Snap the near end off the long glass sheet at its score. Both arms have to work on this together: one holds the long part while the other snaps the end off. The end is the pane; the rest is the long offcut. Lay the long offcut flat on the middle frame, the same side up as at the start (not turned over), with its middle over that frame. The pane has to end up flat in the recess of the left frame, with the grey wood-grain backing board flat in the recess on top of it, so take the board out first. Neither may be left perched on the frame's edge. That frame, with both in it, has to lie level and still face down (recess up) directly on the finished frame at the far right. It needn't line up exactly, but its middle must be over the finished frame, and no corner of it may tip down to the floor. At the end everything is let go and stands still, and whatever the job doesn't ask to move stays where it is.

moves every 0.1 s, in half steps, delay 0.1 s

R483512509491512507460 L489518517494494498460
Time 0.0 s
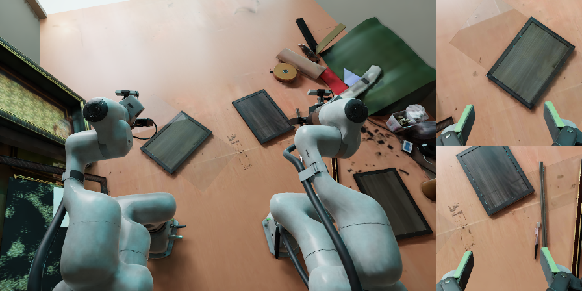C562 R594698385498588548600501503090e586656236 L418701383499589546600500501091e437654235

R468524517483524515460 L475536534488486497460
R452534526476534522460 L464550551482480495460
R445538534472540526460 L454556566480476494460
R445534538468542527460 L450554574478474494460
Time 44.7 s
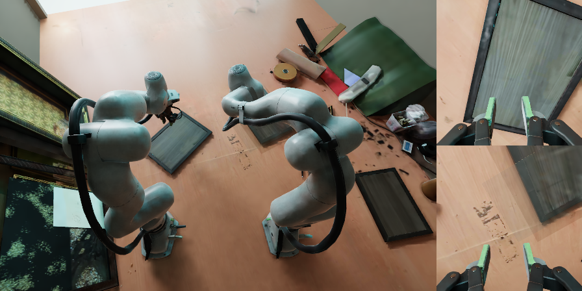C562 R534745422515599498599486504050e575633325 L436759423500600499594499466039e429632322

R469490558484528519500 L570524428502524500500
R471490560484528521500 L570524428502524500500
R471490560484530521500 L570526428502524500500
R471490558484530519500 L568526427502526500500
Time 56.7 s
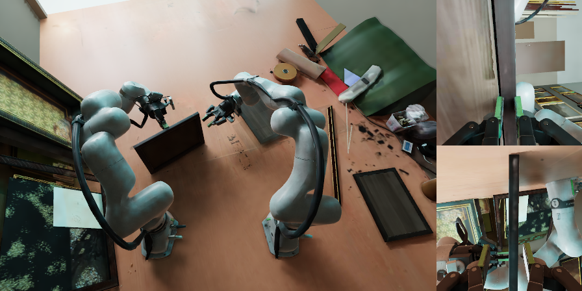C562 R485759424422526442557489419050e580676372 L441732397557490419494401508019e394678360

R502502504 L489488507
R500500504 L490486505
L490486505
L490486505
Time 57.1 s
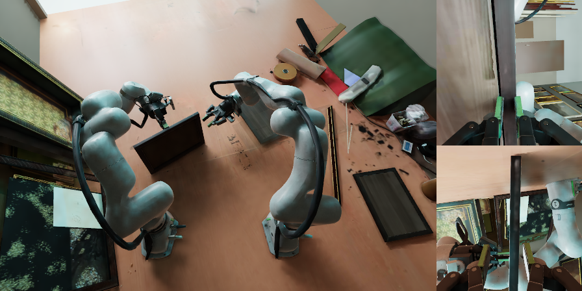C562 R485759424422526443557489418050e580676372 L441732397557489418494401509019e395679360

L490486505
L490486505
L490486505
L492488503
L494488501
L498488498
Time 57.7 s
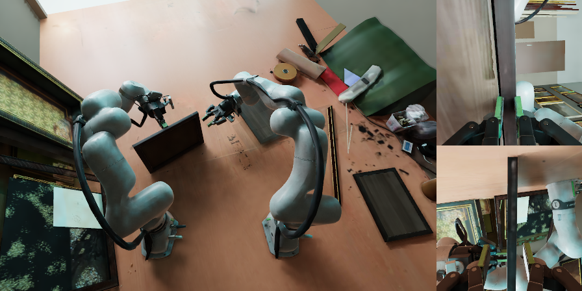C562 R485759425422526443557489418050e579676372 L440732398557490419495400508019e395679361

L500488498
L500488496
L500488496
L500488496
L500488496
R487504489 L500488496
R474508480 L500490496
R472510478 L500492498
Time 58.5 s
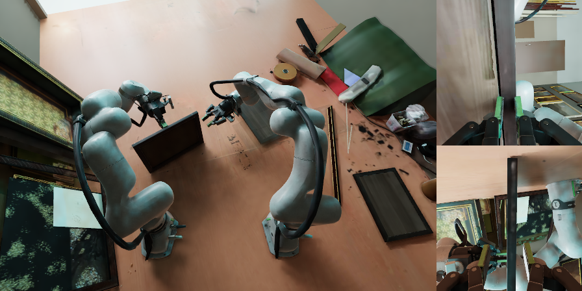C562 R485759424422526442557489418050e579676372 L440732398557490418494400508019e395679361

R470512475 L500494498
R474512476 L502494498
R478510478 L502494498
R482508480 L502494498
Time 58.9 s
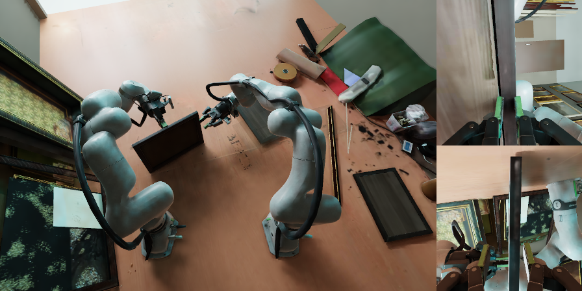C562 R480760422423526442558489419050e577677372 L440731398557490418494401509019e395679361

R487506483 L500496498
R487504483 L500496498
R487504483 L500496498
R486504481 L500496498
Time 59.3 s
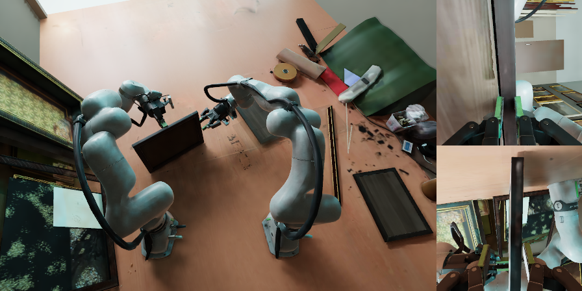C562 R478761420423526442558489419050e576677371 L440731398557489418494401509019e395679361

R487502483 L500496498
R491500485
R497500488
R499498490500502500460
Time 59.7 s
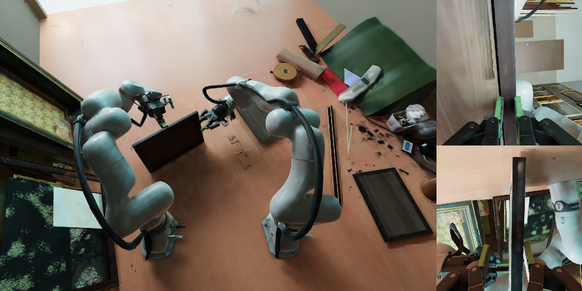C562 R476762419423526442558489419050e575677371 L440731398557489418493401508019e395679361

R501496492500502500460
R502496494500502500460
R502494496502502500464
R502494496502502500475
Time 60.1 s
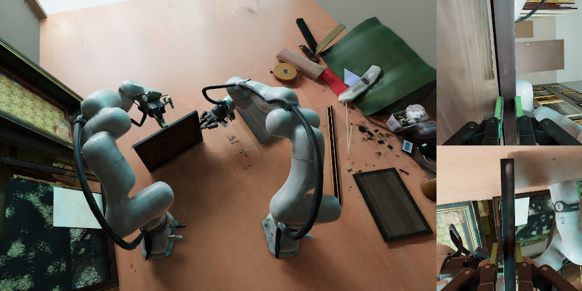C562 R476763418423526442558489419021e575677371 L440731398557489418493401508019e395679361

R502494496502502500482
R502494496502502500482
R502494496502502500482
R502494494
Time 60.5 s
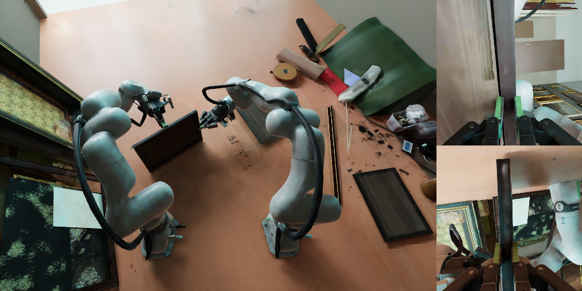C562 R476763418423526442557489419017e575677371 L440731398557490418493401508019e395679361

R502496494
R504496496
R502496496
R502498498
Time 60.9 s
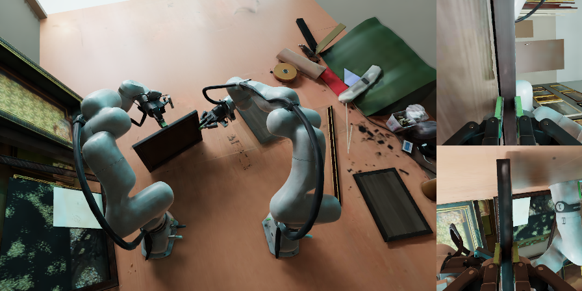C562 R476762418422526443557489418017e576676371 L440731398557489418493401508019e395678360

hold
hold
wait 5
L502502502500498502540
L502502502500498502540
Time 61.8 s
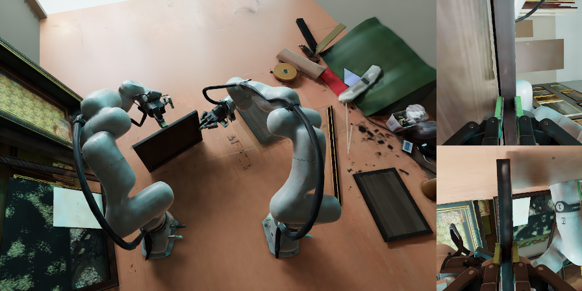C562 R476762418422526443557490418017e576675371 L440730398556489418493401508019e395678360

L502502502500498502540
R500496498 L500504502500500502540
R500496498 L498508502500500502532
R500496498 L498510502500500502522
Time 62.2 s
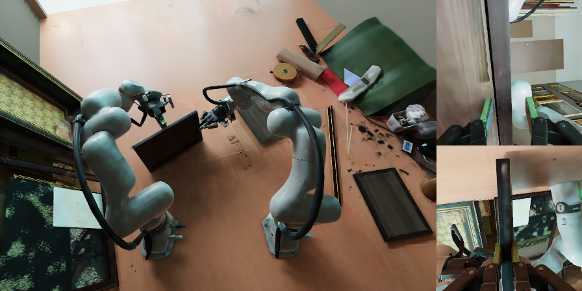C562 R476762418422526443556490418018e576675371 L440730398557489418493401508053e395678360

R500496498 L498510502500500502513
R500496498 L498510502
R500496498 L498510504
R502496498 L498510504
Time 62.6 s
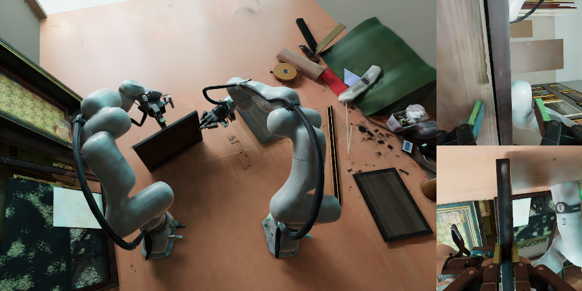C562 R476762418422526443556490418017e576675371 L440730398557489418493401509071e395677360

R502496498 L498510504
R502496498 L498510504
R502496498 L498510504
R502496498 L498510504
L498510504
L494512505509500509500
L491516509519500516500
L489514513528500520500
L487506513536500521500
L485502513540502523500
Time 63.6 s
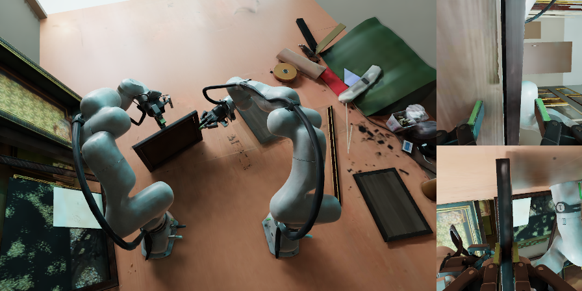C562 R476762418422526443556490418017e576675371 L439733399558498418500400503071e396676359

L485500511540502523500
L485504509540502523500
L487510507540502523500
L488514505538504523500
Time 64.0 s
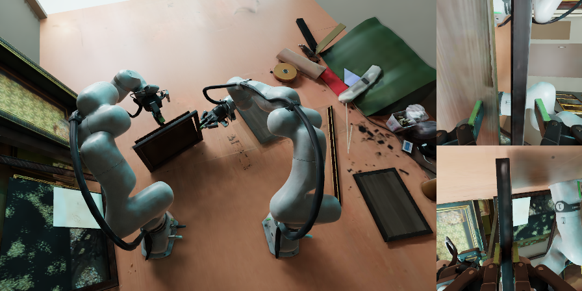C562 R476762418422526443557490418017e576675371 L437734403557520420513402484071e398668356

L488516505538504523500
L488518505538504523500
L488518505538504523500
L488520503538504523500
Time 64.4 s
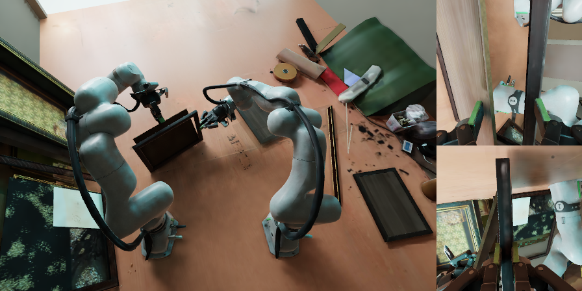C562 R476762418422526443557490418017e576675371 L434737406553542426525409467071e401660352

L488522501540506523500
L488524497540506525500
L488524495540506525500
L489524493538506525500
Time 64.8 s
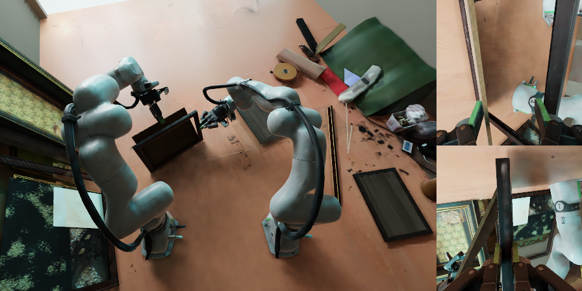C562 R476762418422526443557490418017e576675371 L432742410547561436536421451071e405652347

L489522493536506525500
L491516487529506518500
L491512487525506516500
L491512487523506514500
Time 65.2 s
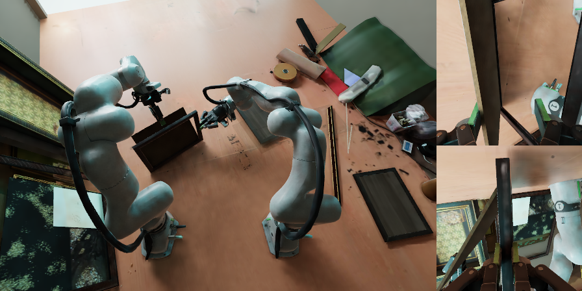C562 R476762418422526443557490418017e576675371 L431746412538576447544435439071e410645340

L491514491523504516500
L493510489519504514500
L497508484513506509500
L500508480508506505500
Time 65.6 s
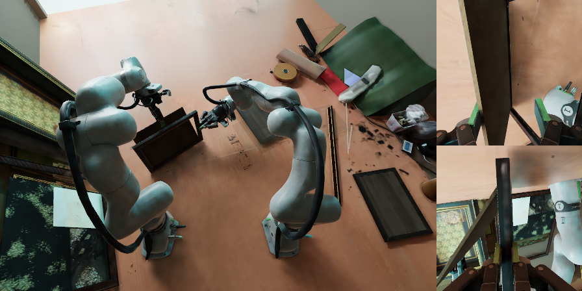C562 R476762418422526443557490418017e576675371 L430748413533583455549444433071e414641336

L502506482506506502500
L501504484504506502500
L501502486502506502460
L501498488502506500460
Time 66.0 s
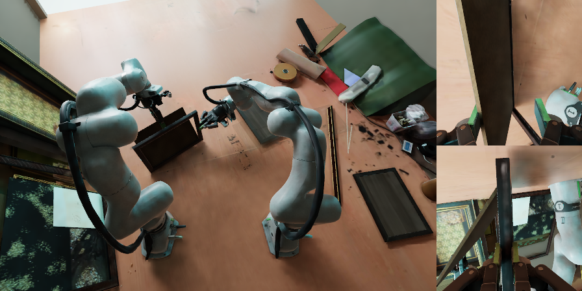C562 R476762418422526443557490418017e576675371 L430749412532584456549446432069e415640334

L503498488502506500460
L503496490502504500460
L503496488502504500460
L503496490502504500463
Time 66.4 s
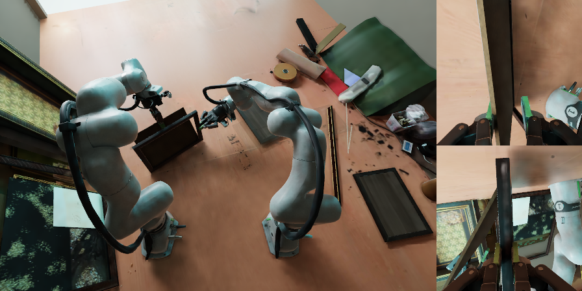C562 R476762418422526443557490418017e576675371 L430749412532584456549446432032e415640334

L503496490502504500474
L503496490502504500483
L503496490502504500493
L503496490502504500494
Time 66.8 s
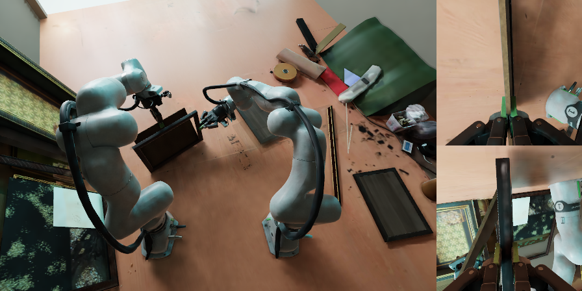C562 R476762418422526443557490418017e576675371 L430749412532584456549446432006e415640334

L503496490502504500494
L503498492502504500494
L503498492
L502500494
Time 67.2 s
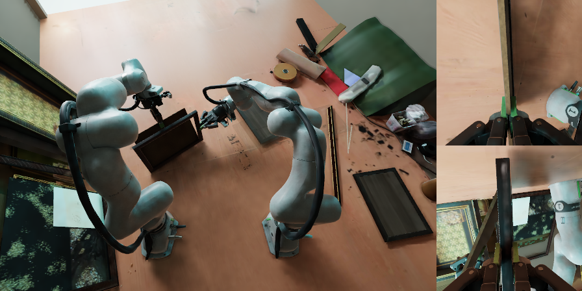C562 R476762418422526443557490418017e576675371 L430749411531585457549447431006e416639333

L500500496
hold
hold
hold
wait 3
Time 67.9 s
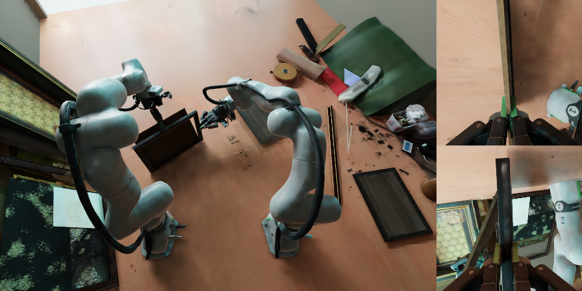C562 R476762418422526443557490418017e576675371 L430749411530585457549447430006e416639333

L493476509
L484454523
L477432536502500502494
L470412548504500504494
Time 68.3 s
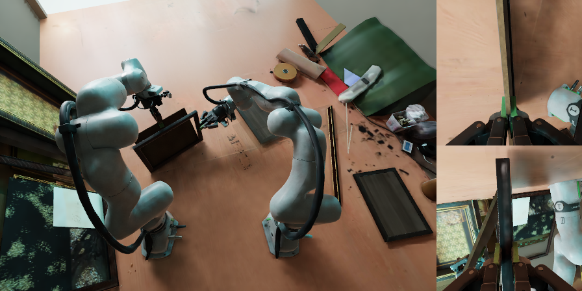C562 R476762418422526443557490418017e576675371 L429748412530585458548448430006e416639332

R507502489511500509490 L465406559513500511494
R516500475523500516490 L462406565521500516494
R518500473525500516490 L472424550517498515494
R525498462530502521490 L474432552522498520494
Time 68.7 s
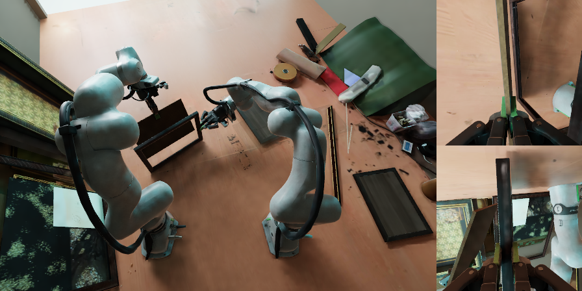C562 R477762417422526443558496419017e577674370 L425737419526590464550456425006e418637331

R528494452536504525490 L473438560530498523494
R531492444542506530490 L470438570538498527494
R533490439544506532490 L470436572542498530494
R535490437545506532490 L470436568542496532494
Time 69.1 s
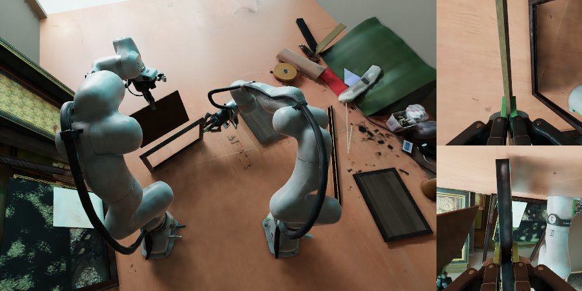C562 R481763413420526446558517421017e581669368 L420729428516596479553474420006e421635326

R533490437545506532490 L470436566542496532494
R533488441545506532490 L480454545530494525494
R533486443545506532490 L490470525519494516494
R534476453546508530490 L495486514509492507494
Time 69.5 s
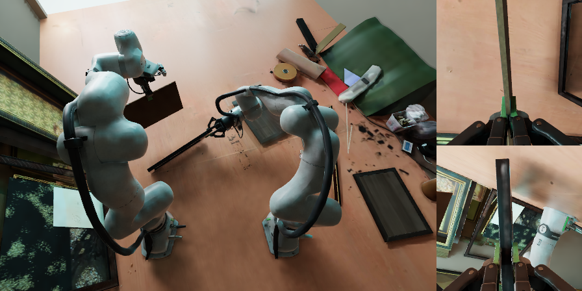C562 R486763406416524452554544428017e585663364 L416721436503600497554496416006e426632321

R533468463548508528490 L497492512506492504494
R536456477548508526490 L497494514504492502494
R537446489550508524490 L497492514504492502494
R540436501552510520490 L497490514504492502494
